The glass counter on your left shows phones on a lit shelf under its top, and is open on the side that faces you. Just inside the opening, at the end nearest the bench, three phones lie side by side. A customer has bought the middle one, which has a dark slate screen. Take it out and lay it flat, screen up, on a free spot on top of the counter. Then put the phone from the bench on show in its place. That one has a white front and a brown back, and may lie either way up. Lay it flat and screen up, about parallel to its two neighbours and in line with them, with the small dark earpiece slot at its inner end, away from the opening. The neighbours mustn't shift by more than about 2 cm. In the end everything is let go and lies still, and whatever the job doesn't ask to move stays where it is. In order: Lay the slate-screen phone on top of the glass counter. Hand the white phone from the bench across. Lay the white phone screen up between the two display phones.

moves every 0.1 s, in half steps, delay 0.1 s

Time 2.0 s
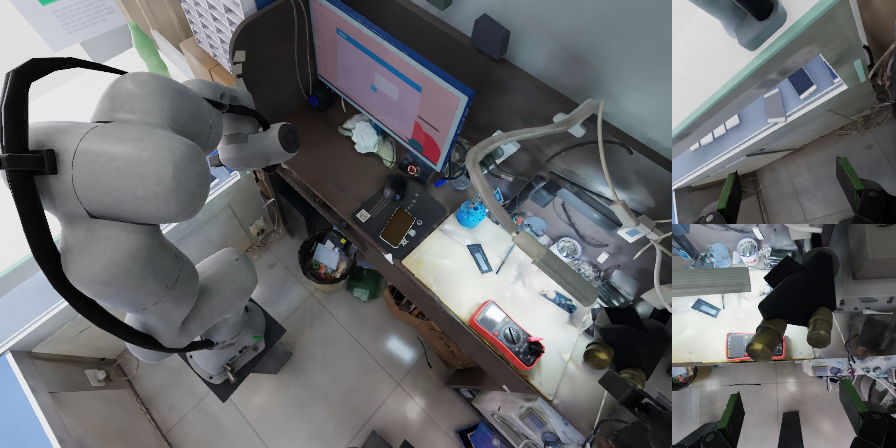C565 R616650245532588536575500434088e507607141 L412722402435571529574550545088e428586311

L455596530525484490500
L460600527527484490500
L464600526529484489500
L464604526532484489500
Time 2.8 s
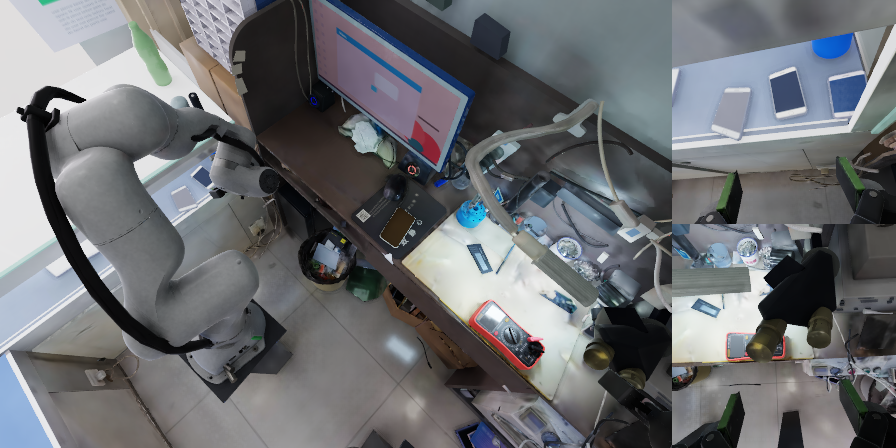C565 R616650245532588536575500434088e507607141 L394766412438567541563511577088e400616344

L450598536525490494500
L445576547517498500500
L443560551511504505500e457580512
L452536542506502505500e454562498
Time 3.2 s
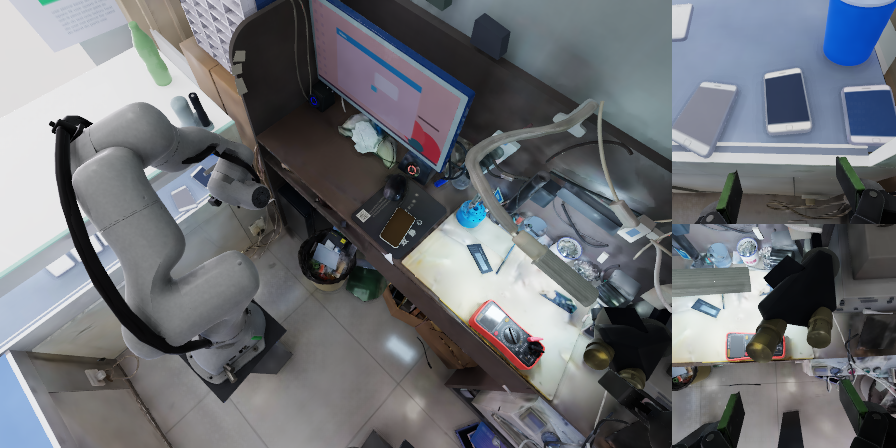C565 R616650245532588536575500434088e507607141 L383782420437561548561500579088e392633351

L461530528505502504500
L483512515
L501500509
L507498503
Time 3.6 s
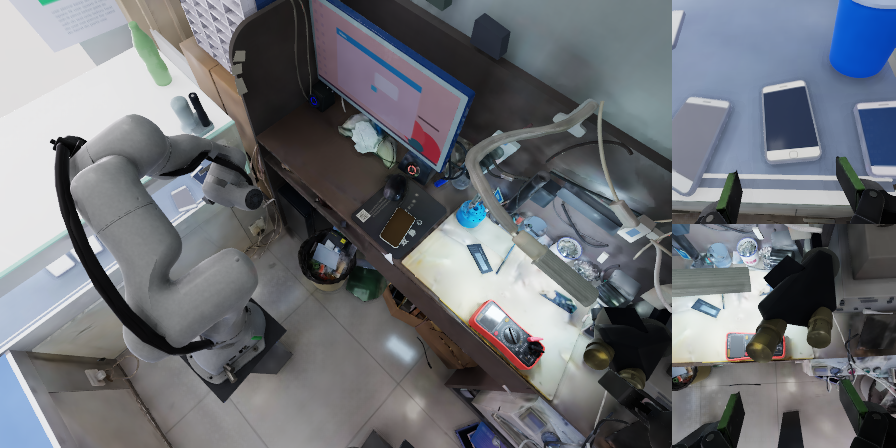C565 R616650245532588536575500434088e507607141 L378786424437559550562499579088e387641350

Le495502496
L496500498
hold
hold
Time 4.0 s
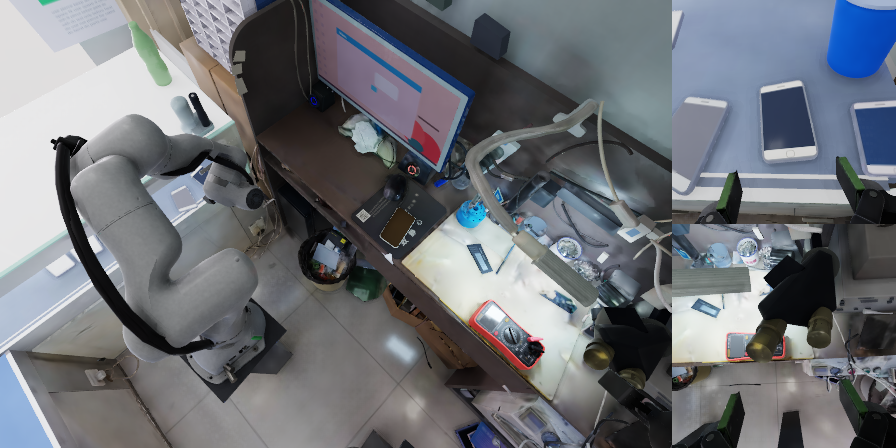C565 R616650245532588536575500434088e507607141 L378786424437559550562499579088e387641350

hold
hold
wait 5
L485506516500500500495
L469512535498500501495
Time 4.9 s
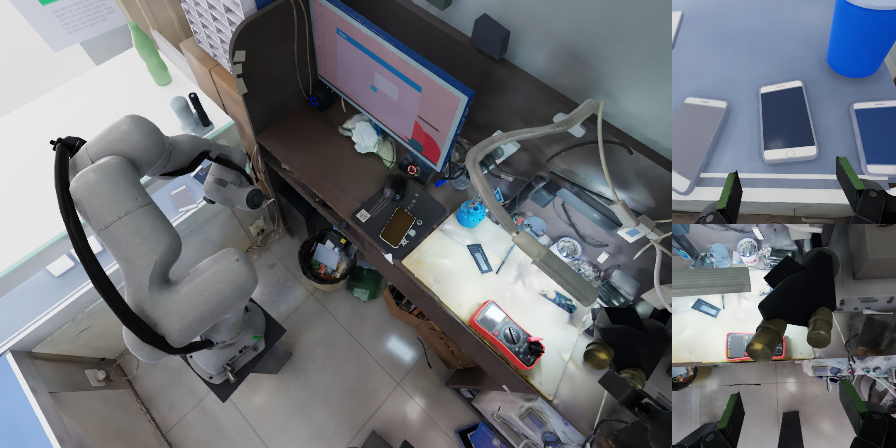C565 R616650245532588536575500434088e507607141 L378786425436559550562500579086e386642350

L459520539
L462522533e474538492
L475516523e475532489
L480514517
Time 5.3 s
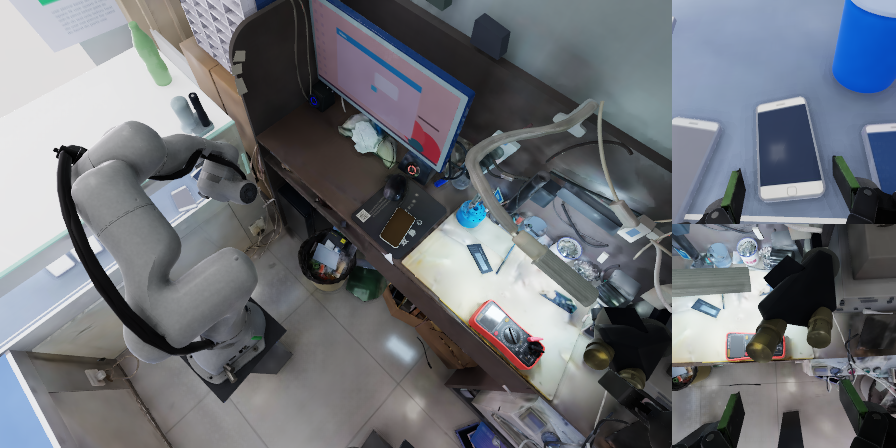C565 R616650245532588536575500434088e507607141 L370790432436559550562500579083e384647350

L491506509500500500460
L502500506502500499460
L504498502500500500460
L498498501500500500460
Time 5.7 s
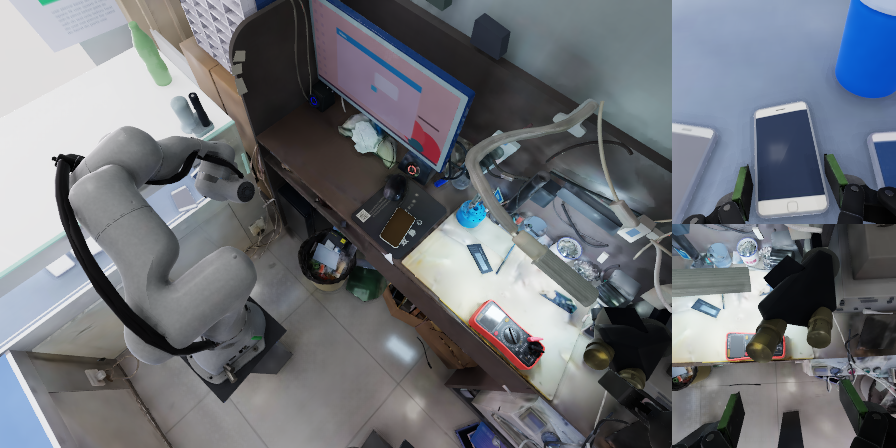C565 R616650245532588536575500434088e507607141 L369790433436559550561500579063e382649349

L500498500500500500460e490504493
L500498500500500500460e490504493
L499498498500500500460
L498498501
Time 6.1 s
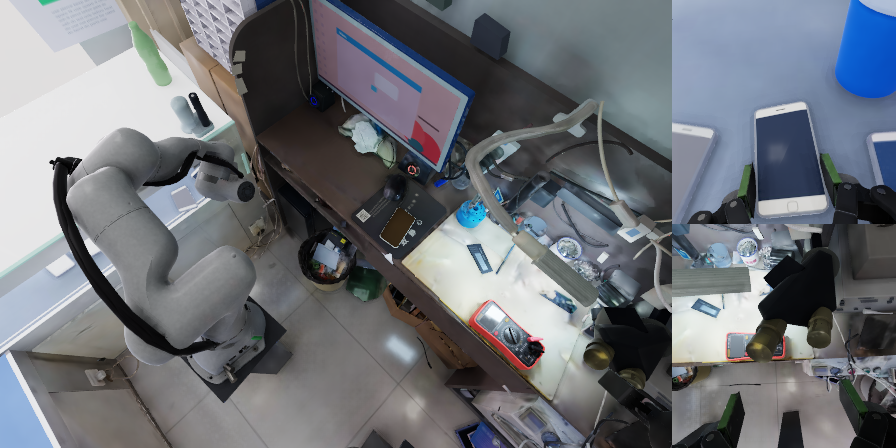C565 R616650245532588536575500434088e507607141 L369790432436559549561500579063e381650348

L502498503
hold
hold
hold
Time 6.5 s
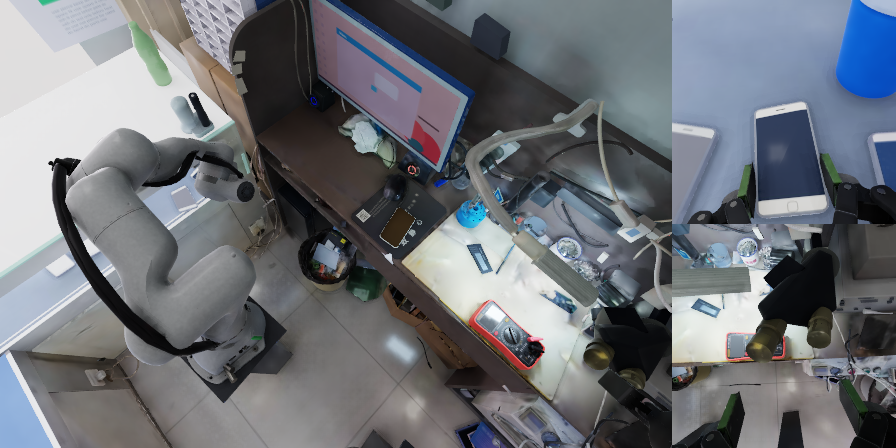C565 R616650245532588536575500434088e507607141 L369790432436559550561500579063e381649348

L515492489
L531484478
L546482464
L549484459
L555486450
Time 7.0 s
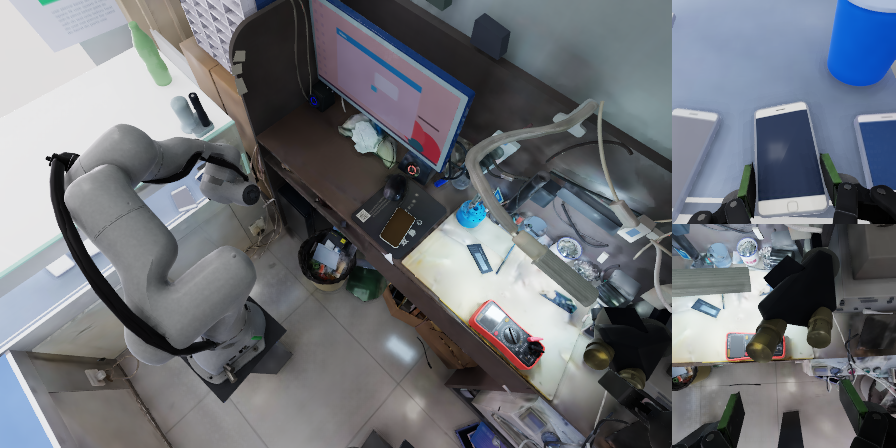C565 R616650245532588536575500434088e507607141 L377788427437559550562500579063e382646348

L560480447e498482494
L559452442498500504490e497462485
L551432438495500506490
L540408436492502506490
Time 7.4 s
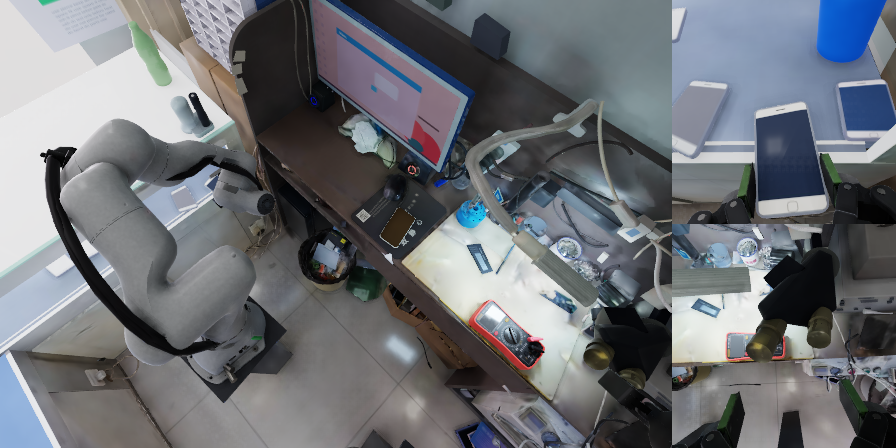C565 R616650245532588536575500434088e507607141 L389780415436559549562503578063e384638346

L537398441492502506490
L528390443493502507490
L522388442493502507490e521398443
L520382446496502508490e532392432
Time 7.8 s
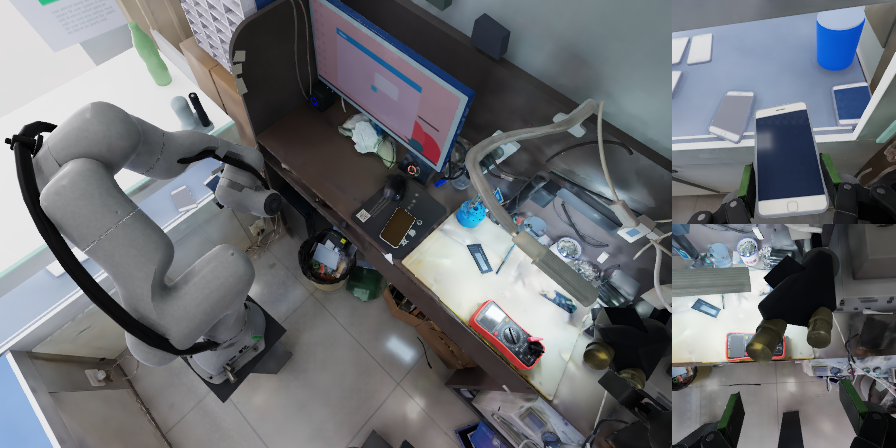C565 R616650245532588536575500434088e507607141 L397759404434558548564510576063e389617338

L516376451496502508490
L512372462501500509490
L509370469507500510490
L487378485513498511490
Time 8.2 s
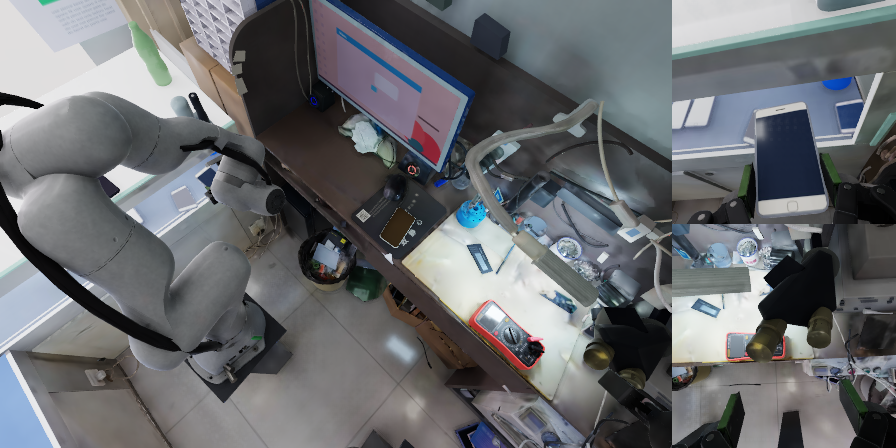C565 R616650245532588536575500434088e507607141 L399732396430552550564513576063e405596321

L467386499516498508490
L428412523511498502490e648450418
L403434533505500496490e601476449
L382456546501502492490
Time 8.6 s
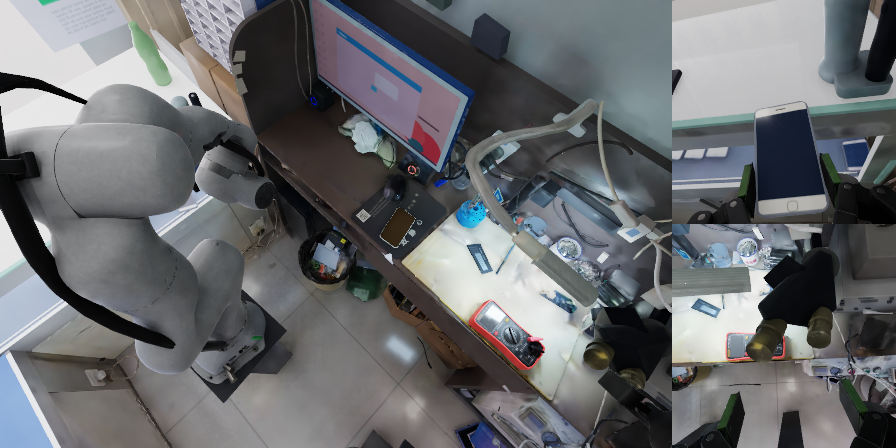C565 R616650245532588536575500434088e507607141 L387711400428544554563508577063e425583306

L371478547497502490490
L376490548496504488490
L386488553496506488490
L400502550495506484490
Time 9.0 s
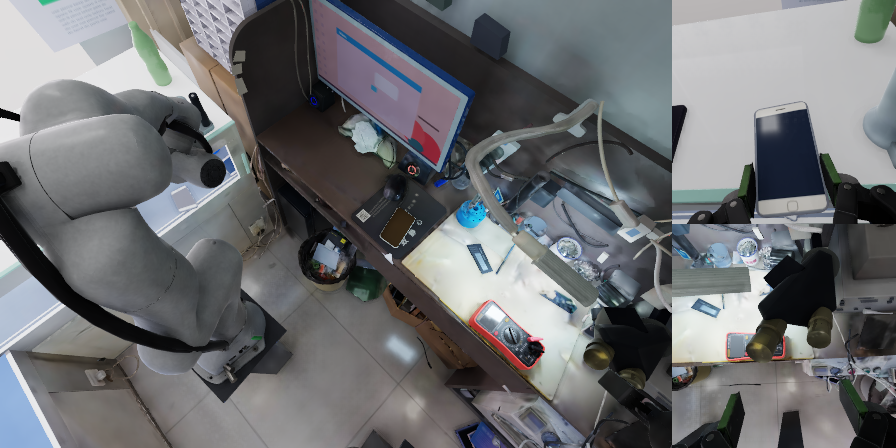C565 R616650245532588536575500434088e507607141 L360707409433551554565505576063e415585306

L411520545498508480490
L453542527498506487490e402536504
L484548509e430530506
L512538503
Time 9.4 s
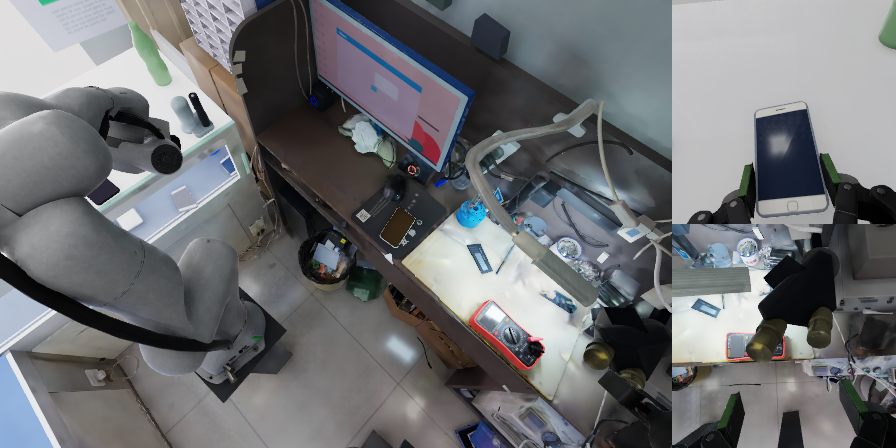C565 R616650245532588536575500434088e507607141 L348715414440558555567500574063e398590307

L508522504
L496508501
L494504499
hold
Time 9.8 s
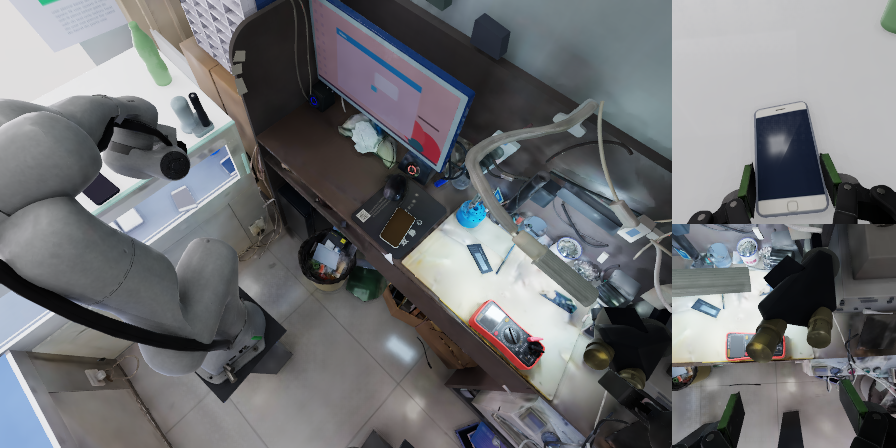C565 R616650245532588536575500434088e507607141 L349718415439557555567500574063e394592308

hold
hold
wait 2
R480512517497498502500 L500500500500500500524
R460526534494496505500 L500498500500500500524
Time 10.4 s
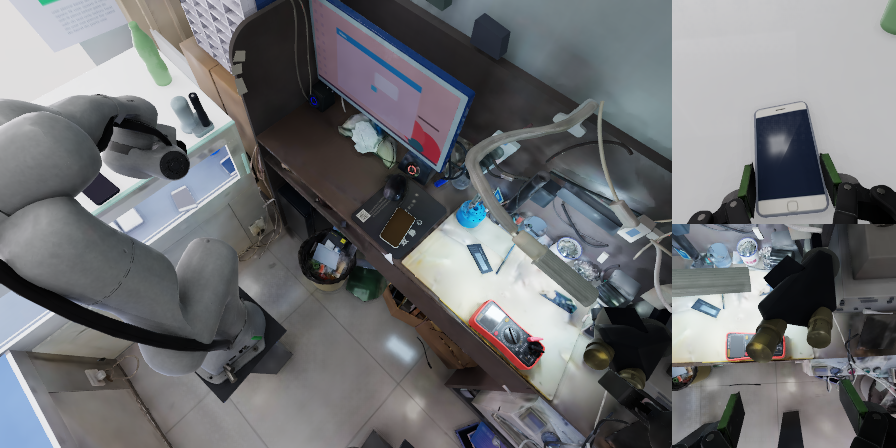C565 R615651246531588536576500435088e508606141 L349718415439557555568500574063e394592308

R433542561490496507500 L500498500500500500524
R424548570490496510500 L502500499500500500517
R418554577488496511500 L509474491500500500508
R422556579488494511500 L517448485
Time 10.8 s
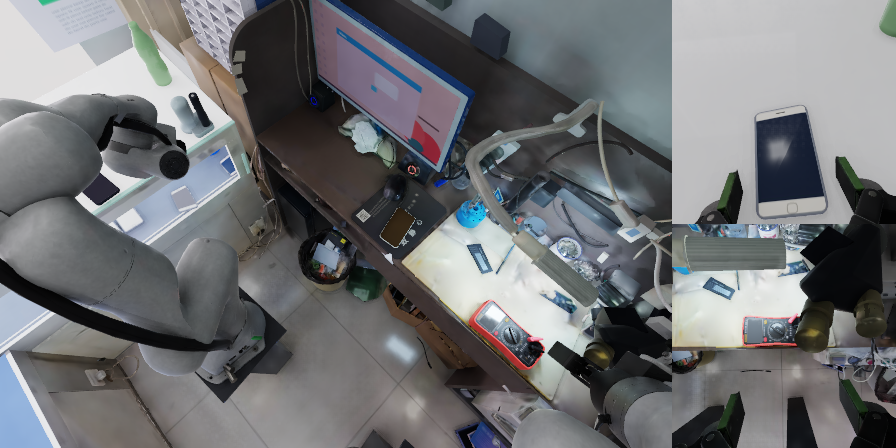C565 R599661259524593529578500438088e513601144 L349716415440557556568500574087e400590307

R422556584488494511500 L539426462
R422556584489496513500 L558428443
R425556584491496511500 L567446432
R428558584491496511500 L566456435
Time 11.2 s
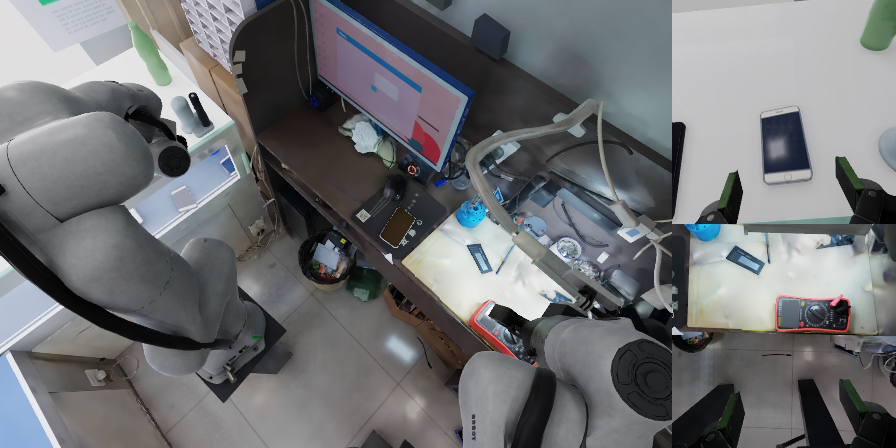C565 R583674276514596522581502441088e523591156 L360701406440557556568500573087e422583302

R429562586491496511500 L551476451
R433562588491496511500 L535484463e558500468
R435562591493496510500 L513496483e502496476
R437562590494498509500 L499504491
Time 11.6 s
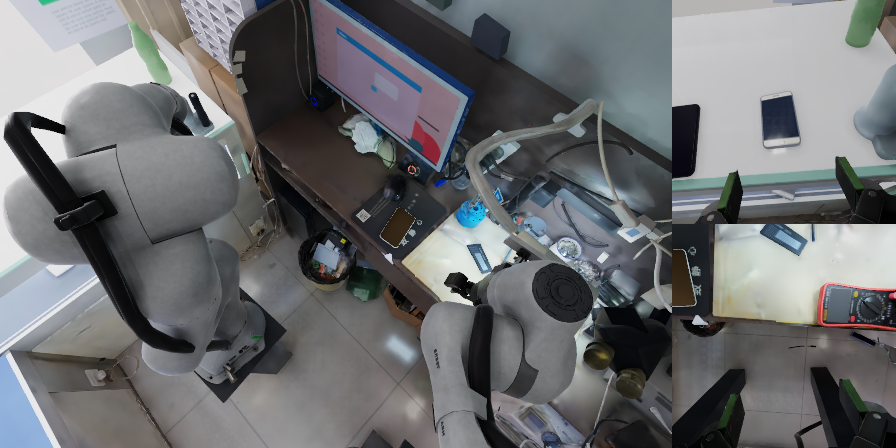C565 R568687294506599516583504444088e533583176 L368697398440557556568500573087e442582298

R440564591496498508500 L494506499
R447566590496498505500
R455566592
R458566592498500501500 Le484498492
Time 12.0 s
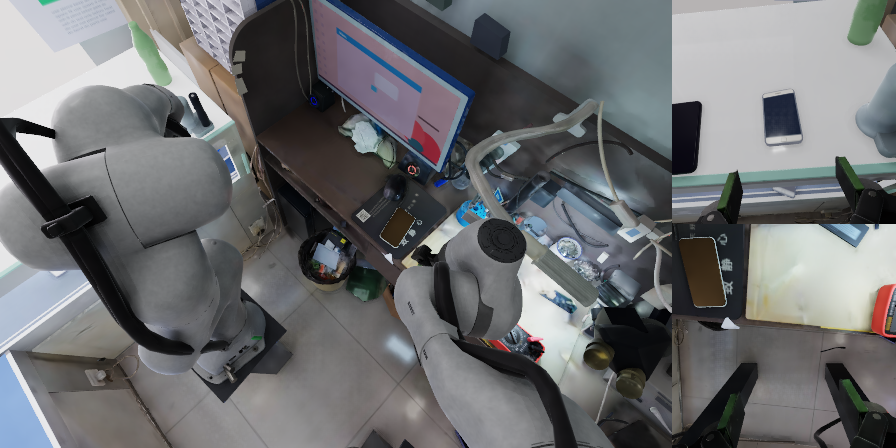C565 R556701313501599513583507445088e544582200 L368697398440557556568500573087e440581296

R461564590499500498500 Le481496491
R467564591499500496500 L499504498
R471564590503500493500
R475564588504500492500
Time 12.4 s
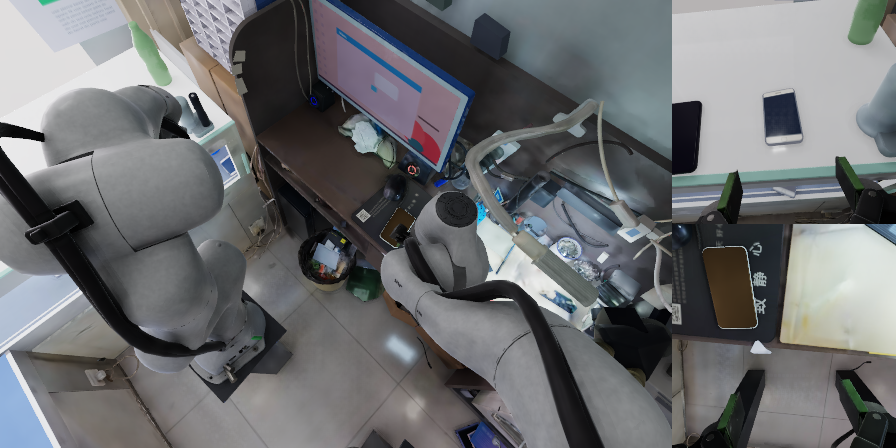C565 R548715331502599513583505445088e554589222 L368697398439557556568500574087e438581295

R479560584504502492500
R481558583503502490500
R485558578503502490500
R488558573504502492500 Le487498492
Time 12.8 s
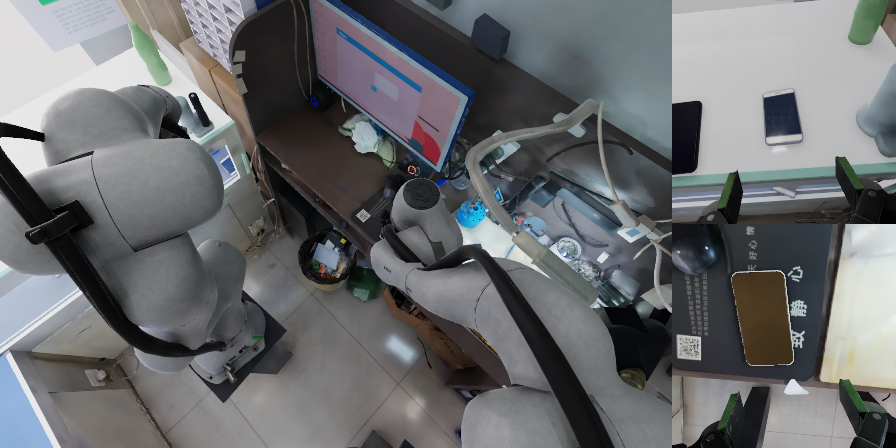C565 R543728347508598515583502444088e557601239 L368697398439557556568500574087e438581295

R497552567504500495500 Le486498491
R503550562504500495500
R511542546
R515536534
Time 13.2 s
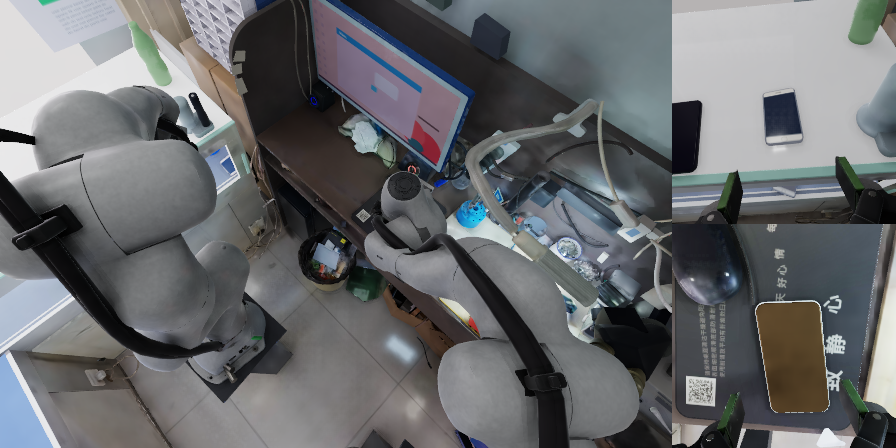C565 R543739359511598517583500444088e556611250 L368698398439557556568500574087e436581294

R512514516
R505502506
hold
hold
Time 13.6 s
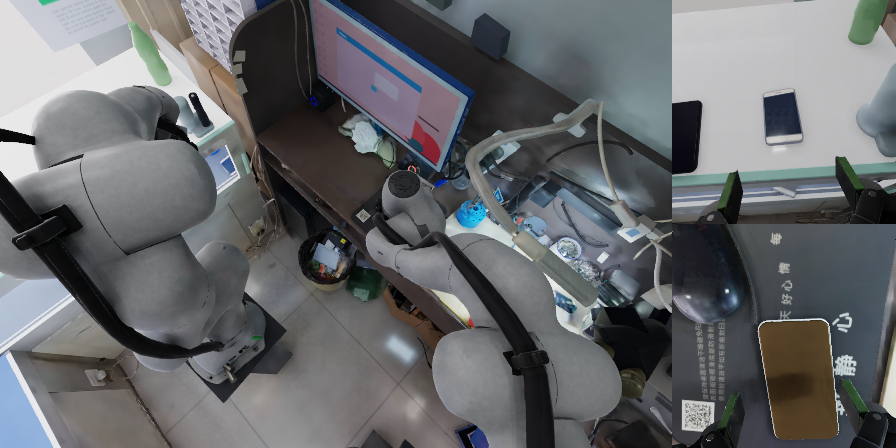C565 R544741361511598518583500444088e556615253 L368698398439557556568500574087e436581294

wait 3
R504504499
R509510499
R507510500
R506512501
